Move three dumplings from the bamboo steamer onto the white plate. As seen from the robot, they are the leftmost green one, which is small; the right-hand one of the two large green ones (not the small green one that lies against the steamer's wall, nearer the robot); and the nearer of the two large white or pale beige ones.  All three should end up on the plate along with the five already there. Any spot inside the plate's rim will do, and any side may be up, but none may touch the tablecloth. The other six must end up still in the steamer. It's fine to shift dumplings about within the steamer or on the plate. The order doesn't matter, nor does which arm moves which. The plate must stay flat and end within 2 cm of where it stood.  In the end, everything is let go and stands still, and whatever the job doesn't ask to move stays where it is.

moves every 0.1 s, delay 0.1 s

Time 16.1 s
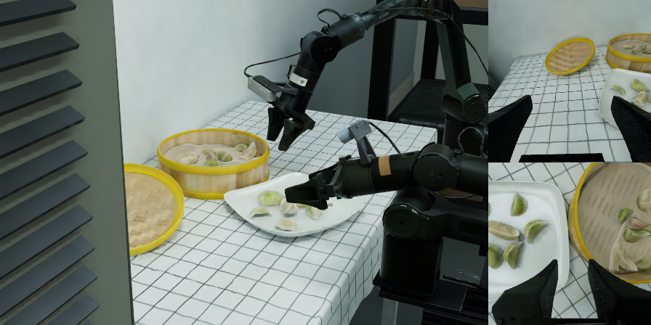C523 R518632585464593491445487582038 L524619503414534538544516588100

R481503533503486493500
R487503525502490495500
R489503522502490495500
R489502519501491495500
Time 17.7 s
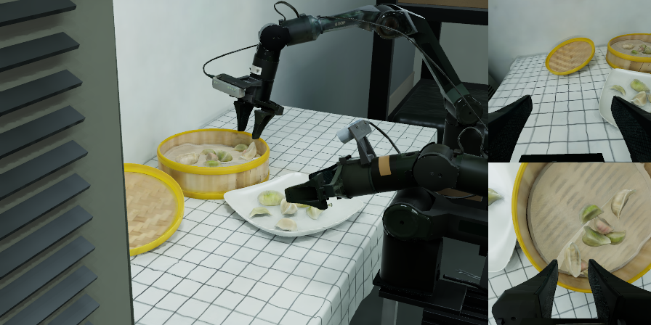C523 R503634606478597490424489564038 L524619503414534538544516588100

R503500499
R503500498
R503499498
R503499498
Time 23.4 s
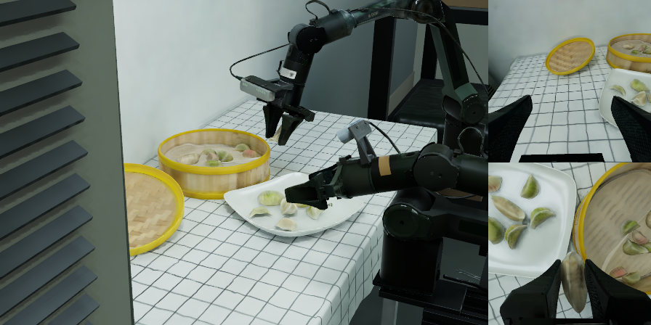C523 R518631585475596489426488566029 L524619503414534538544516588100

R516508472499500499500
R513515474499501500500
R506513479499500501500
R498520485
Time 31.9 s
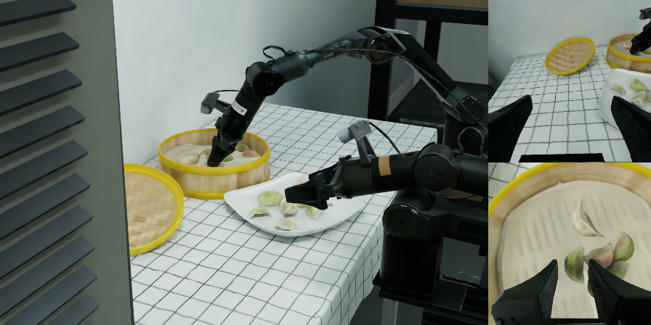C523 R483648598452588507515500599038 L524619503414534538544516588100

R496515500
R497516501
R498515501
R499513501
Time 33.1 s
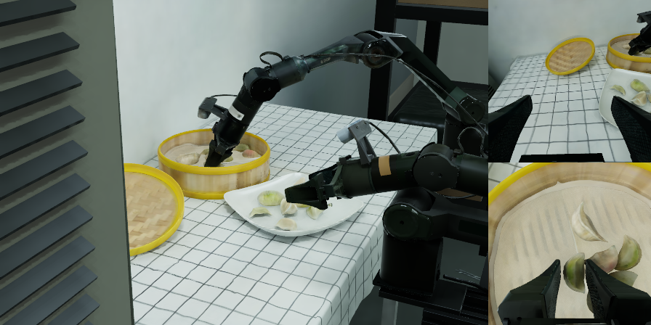C523 R481650598451587507515501599029 L524619503414534538544516588100

R503507497500499499492
R503507497500499499492
R503507497500499499495
R503507497500500499495
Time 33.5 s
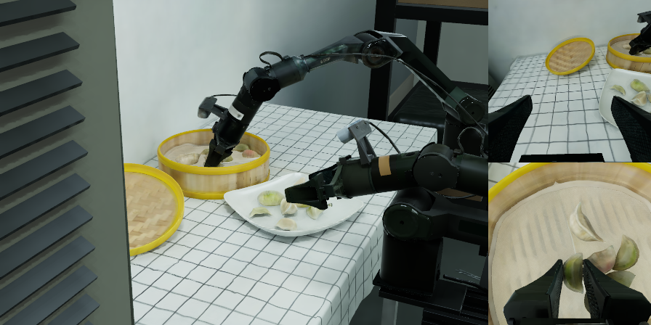C523 R481650599451587507515501599025 L524619503414534538544516588100

R503506497500500499506
R503506498
R503506498
R503506498
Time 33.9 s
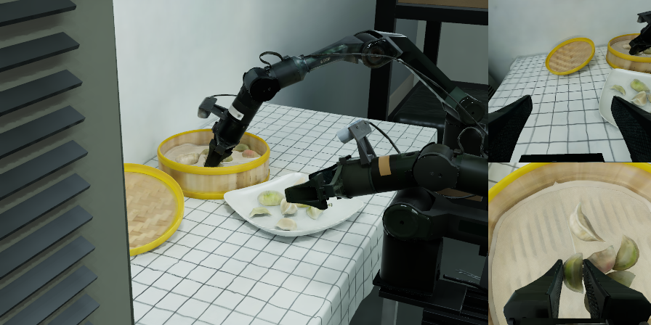C523 R480650599451587507516501599025 L524619503414534538544516588100

R503506498
R503507499
R503506499
R503506499
R503506498
R503506498
R503506498
R503506498
R503506499
R502498499500499500500
R501490498499499502500
R500471498499499505500
R499452497499500508500
R497433497498500512500
R494417497498500515500
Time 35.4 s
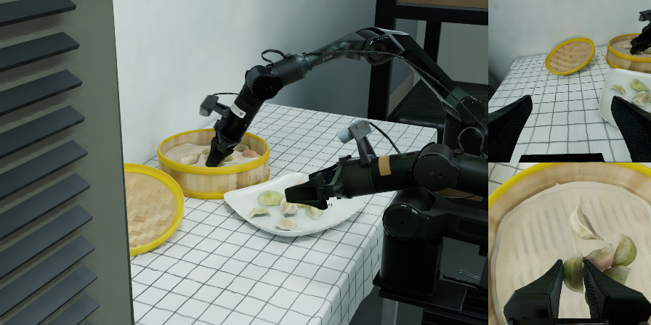C523 R481647599449586506515502599025 L524619503414534538544516588100

R498414489499498515500
R503418481499496513500
R513442471501493506500
R520464465502491501500
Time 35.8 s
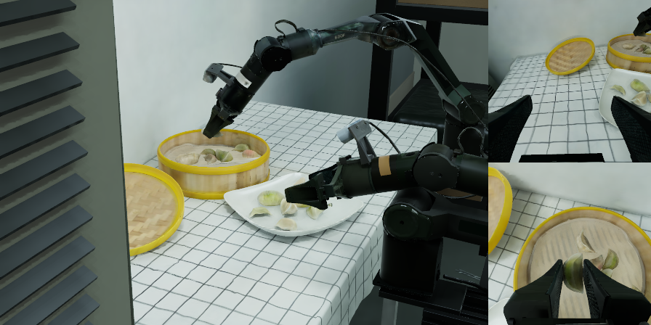C523 R481628595440580504513505599025 L524619503414534538544516588100

R524479462503490497500
R518483473502493498500
R518486474502493497500
R520488471502492497500
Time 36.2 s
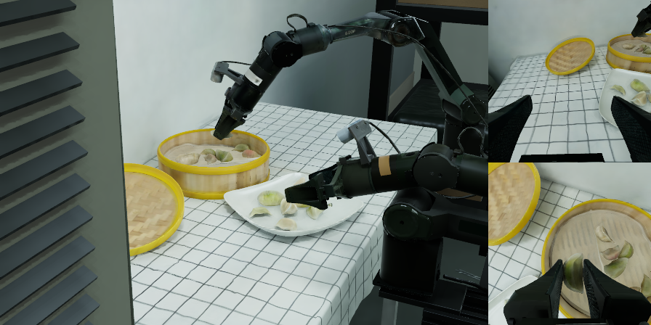C523 R487627583444583500503502600025 L524619503414534538544516588100

R523490467502491495500
R518488474501493497500
R519489472501492497500
R520490469502492496500
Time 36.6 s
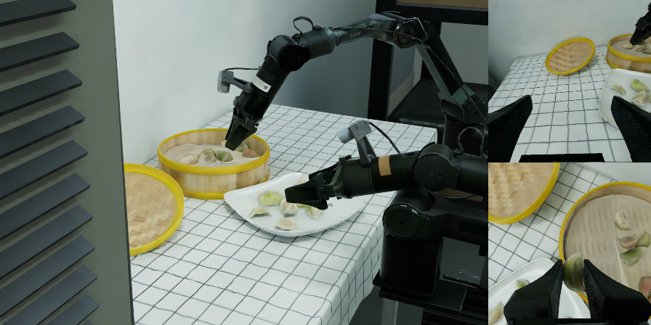C523 R494629574450587498495500600025 L524619503414534538544516588100

R522493466502491495500
R517491474502493497500
R514497474501493497500
R512504473501493497500
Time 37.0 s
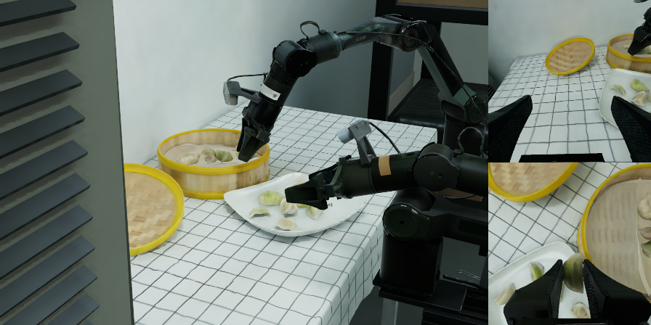C523 R501632565457590497487497599025 L524619503414534538544516588100

R510506475501494497500
R505513480500495499500
R500516484500496500500
R497510489499497502500
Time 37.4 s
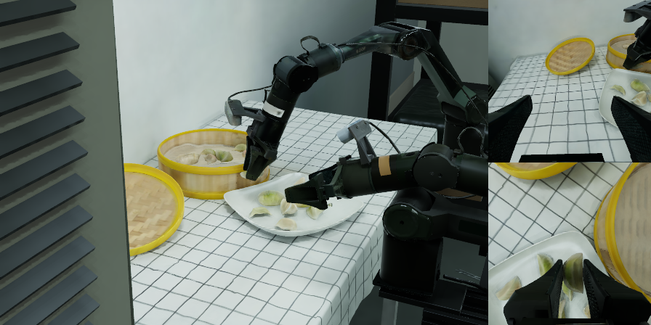C523 R504642559463593497482496598025 L524619503414534538544516588100

R494509493499498503500
R493505495498499504500
R492503496498499504500
R492501497499499504500
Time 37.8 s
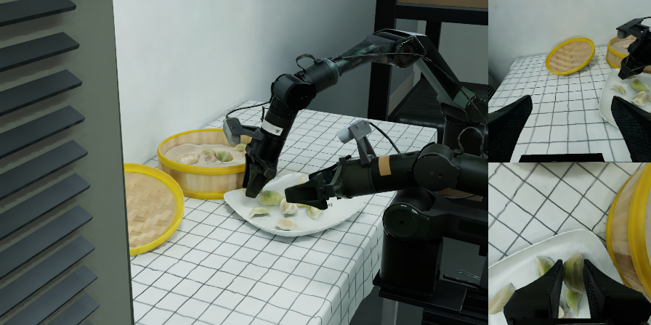C523 R503650557464593496480497598025 L524619503414534538544516588100

R493496498499499503500
R493494499499500503500
R493492499499500504500
R492491499499500504500
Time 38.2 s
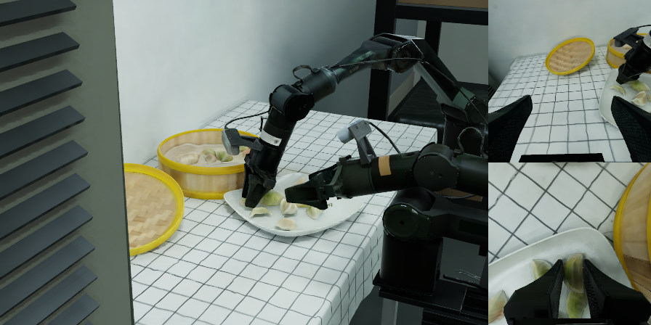C523 R503654557464593496480497598025 L524619503414534538544516588100

R492491499499500504500
R492492500499500504500
R492493500499500504500
R492493500499500504500
R492493500499500504500
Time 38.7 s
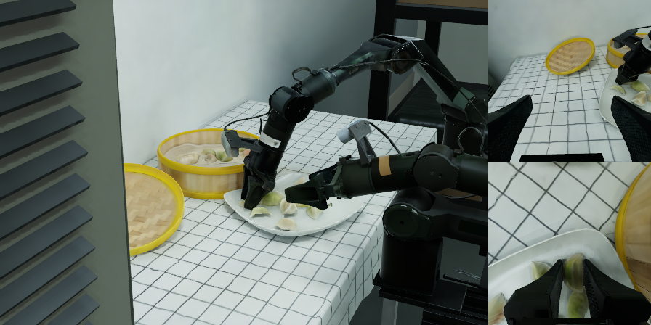C523 R502654557464593495480497598025 L524619503414534538544516588100

R492493500499500504514
R493493500499500504512
R493491501499500503506
R494489500499500503500
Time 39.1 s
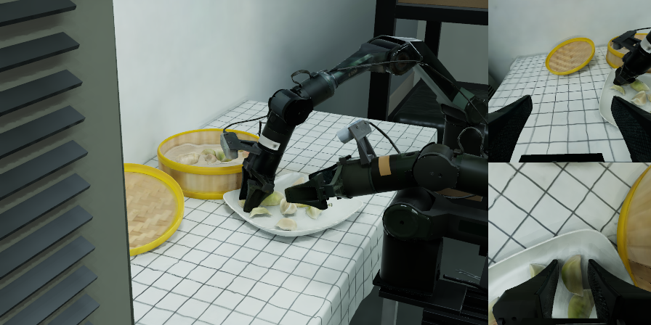C523 R502655556463593495479497598037 L524619503414534538544516588100

R496490501
R496490500
R497491500
R498491500
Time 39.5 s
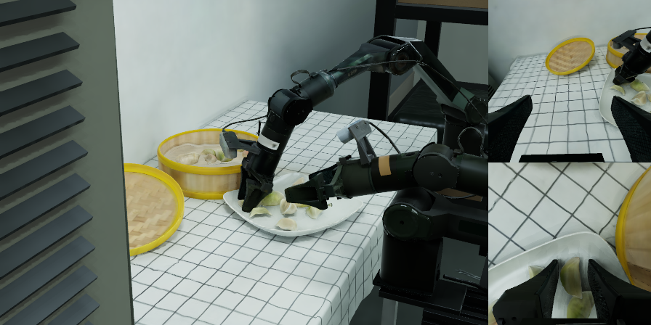C523 R501655557462592495479497598037 L524619503414534538544516588100

R498492499
R499495499
R500497500
hold
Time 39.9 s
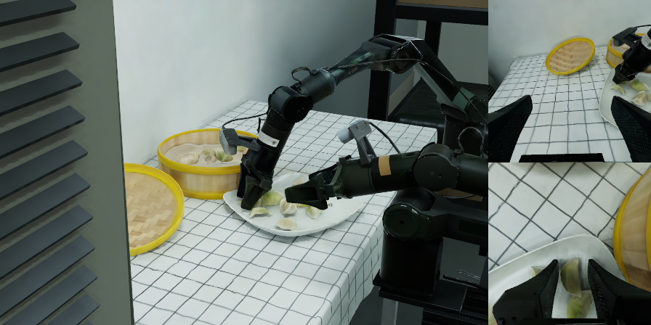C523 R500653557461592494480497598037 L524619503414534538544516588100

hold
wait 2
R502494500
R503487501
R507472501
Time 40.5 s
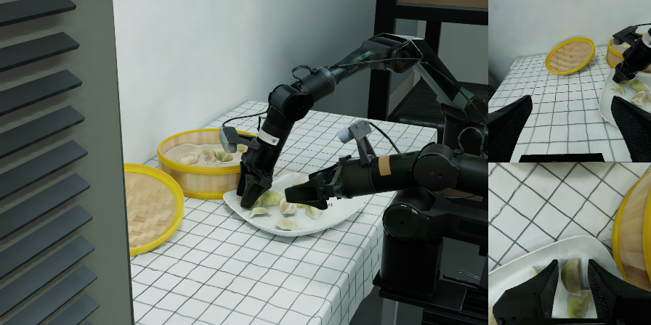C523 R500652557461592494480497598037 L524619503414534538544516588100

R510459501
R514449502500500500510
R517445502500499500510
R519448505499499499529
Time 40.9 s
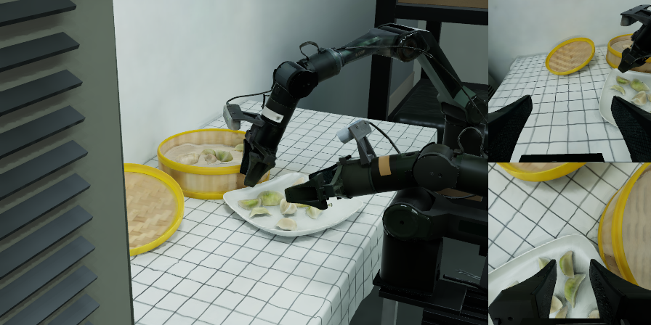C523 R503636559459591495481497598046 L524619503414534538544516588100

R521452507499499498524
R519464506500499498522
R516475504500499498511
R510488501500499498505
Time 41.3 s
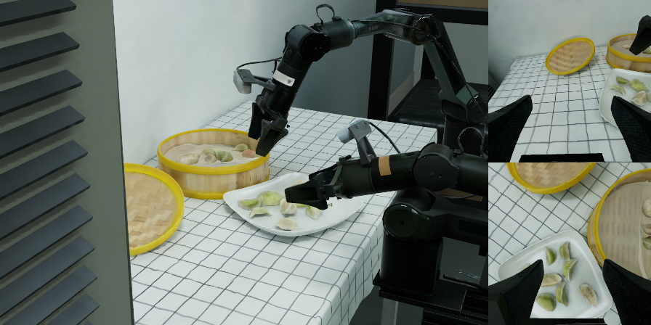C523 R508621562459591495481497598080 L524619503414534538544516588100

R507497498
R505502497
R503502497
R503502497
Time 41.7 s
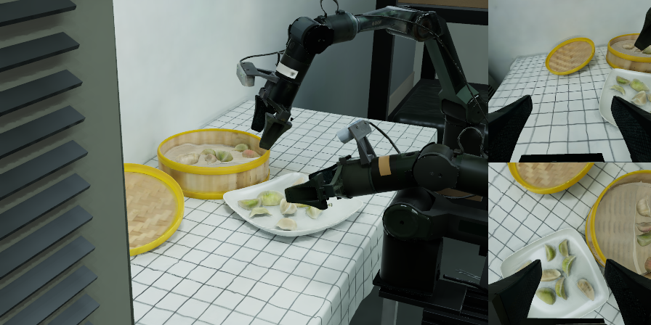C523 R509620562460591495481497598080 L524619503414534538544516588100

R503502496
R503502497
R502501498
hold
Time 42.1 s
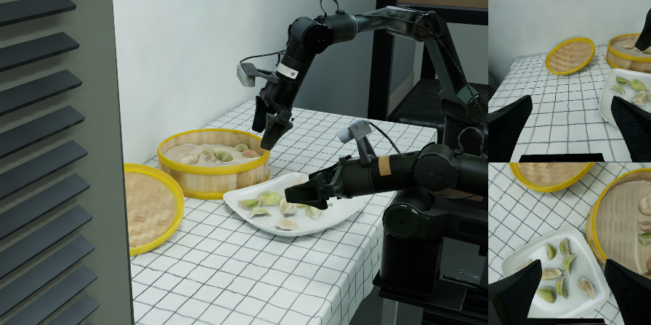C523 R509620562461592495481498598080 L524619503414534538544516588100

hold
hold
hold
hold
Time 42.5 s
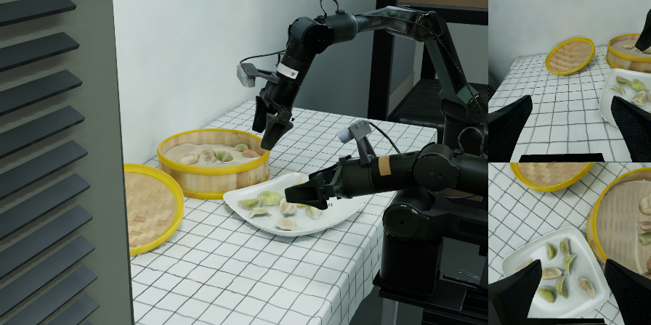C523 R509620562461592495481498598080 L524619503414534538544516588100

hold
hold
hold
hold
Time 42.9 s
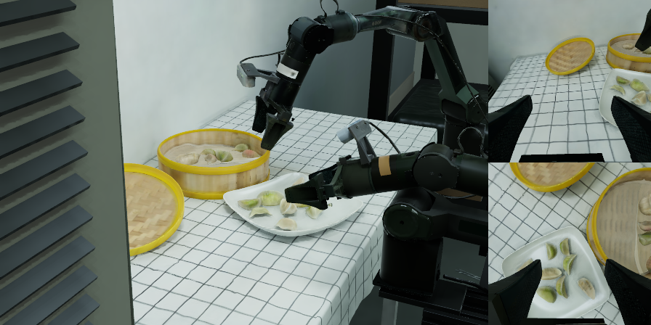C523 R509620562461592495481498598080 L524619503414534538544516588100

hold
hold
hold
hold
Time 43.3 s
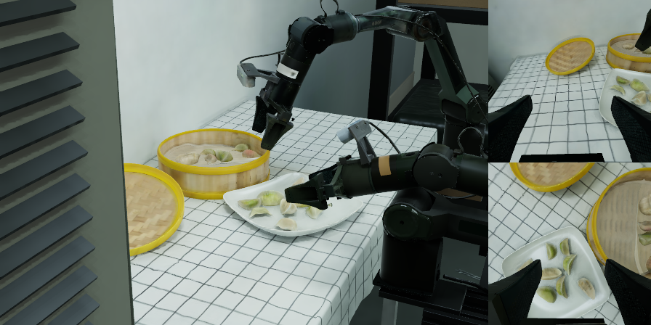C523 R509620562461592495481498598080 L524619503414534538544516588100

done
